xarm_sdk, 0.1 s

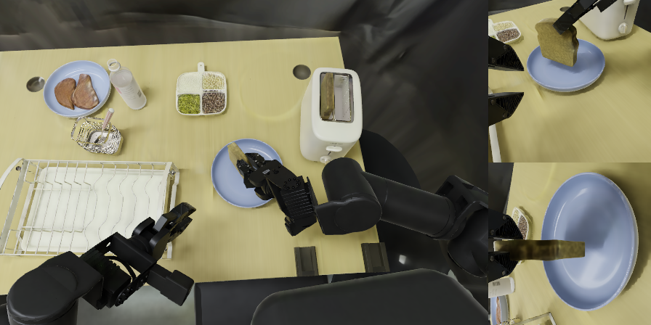R 408 59 129, 62 36 -70, -50 87 0, 15. L 276 198 156, 52 -42 -74, -62 41 -67, 29. Camera 154 73 844, 33 -2 -94, -6 -100 0
right.set_servo_cartesian([407.7, 59.2, 129.4, 179.9, 45.6, -150.1])
right.set_gripper_position(120)
left.set_servo_cartesian([276.3, 198.5, 156.0, -138.0, -3.0, -125.8])
left.set_gripper_position(227)

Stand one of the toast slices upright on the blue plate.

right.set_servo_cartesian([405.4, 59.9, 112.1, 179.8, 45.4, -150.1])
right.set_gripper_position(102)
left.set_servo_cartesian([276.3, 198.6, 156.1, -138.0, -3.0, -125.8])
left.set_gripper_position(236)
